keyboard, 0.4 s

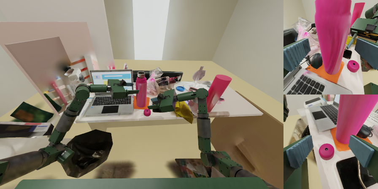R 66 425 462, -82 50 28, 33 0 94, 69. L -49 345 524, 87 25 42, 43 0 -90, 86. Base. Head 0 38. Camera 515, 0 60 80, 100 -1 0

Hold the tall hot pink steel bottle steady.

R> a3 f6 s1 L> d12 f5 w6
